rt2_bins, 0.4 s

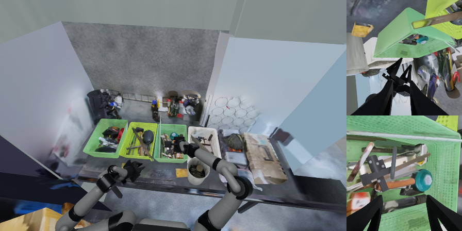R 537 -18 160, 49 43 -76, 82 7 57, 53. L 321 161 229, 64 -46 -62, 69 69 19, 21. Camera -46 -30 1044, 70 4 -71, 7 -100 2

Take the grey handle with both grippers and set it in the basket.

0 107 86 158 127 128 128 102 128 128 128 128 128 128 190
